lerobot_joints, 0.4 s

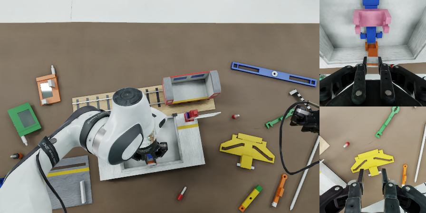R joints 64 -21 -55 -116 -18 103 46, 496 -386 259, 0 -1 -100, -49 -87 1, 30. L joints -3 21 -38 -108 -12 106 -40, 386 36 80, -49 -14 -86, 15 -99 7, 26. Camera 454 15 873, 15 -1 -99, 0 -100 1
{"right_j1.pos": 64.0, "right_j2.pos": -21.1, "right_j3.pos": -54.5, "right_j4.pos": -116.5, "right_j5.pos": -17.6, "right_j6.pos": 102.5, "right_j7.pos": 46.0, "right_grip.pos": 34, "left_j1.pos": -3.3, "left_j2.pos": 20.7, "left_j3.pos": -37.9, "left_j4.pos": -108.1, "left_j5.pos": -12.2, "left_j6.pos": 106.0, "left_j7.pos": -40.3, "left_grip.pos": 30}

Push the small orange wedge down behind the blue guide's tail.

{"right_j1.pos": 63.9, "right_j2.pos": -21.9, "right_j3.pos": -54.2, "right_j4.pos": -116.8, "right_j5.pos": -17.6, "right_j6.pos": 102.6, "right_j7.pos": 46.0, "right_grip.pos": 34, "left_j1.pos": -4.1, "left_j2.pos": 21.8, "left_j3.pos": -37.8, "left_j4.pos": -107.4, "left_j5.pos": -10.3, "left_j6.pos": 106.0, "left_j7.pos": -41.0, "left_grip.pos": 0}
